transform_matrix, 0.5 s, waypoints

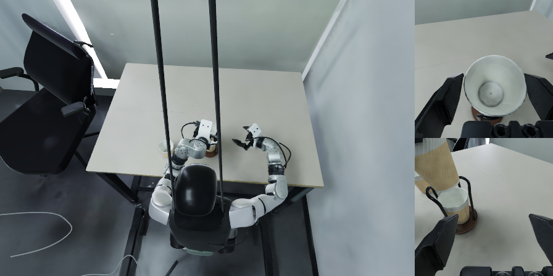R 389 -151 150, 56 76 -34, 81 -59 0, 82. L 368 -13 218, 88 -22 -43, -24 -97 0, 71. Camera -160 -25 1029, 51 2 -86, 7 -100 1
right matrix: 0.200 0.805 0.558 0.389 0.269 -0.593 0.759 -0.151 0.942 -0.002 -0.335 0.150; gripper: 0.082
left matrix: 0.415 -0.242 0.877 0.368 -0.107 -0.970 -0.217 -0.013 0.904 -0.004 -0.428 0.218; gripper: 0.071

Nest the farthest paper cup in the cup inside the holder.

right matrix: 0.201 0.806 0.556 0.389 0.269 -0.591 0.760 -0.151 0.942 -0.003 -0.336 0.150
left matrix: 0.560 -0.097 0.823 0.382 -0.067 -0.995 -0.072 -0.016 0.826 -0.014 -0.564 0.172; gripper: 0.069
